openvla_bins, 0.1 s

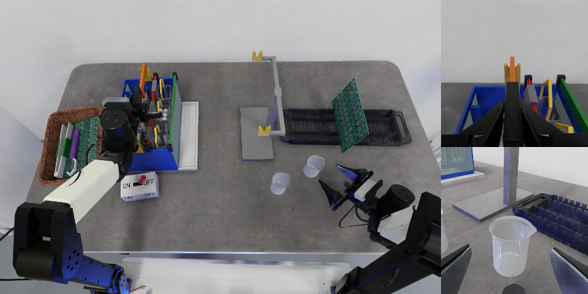R 338 85 848, -62 -58 53, 77 -57 28, 74. L -247 -143 813, -2 -77 64, 100 -3 -1, 14. Camera 870, -2 -48 -88

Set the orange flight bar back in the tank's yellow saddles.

128 128 128 128 128 128 207 128 129 130 128 128 128 0
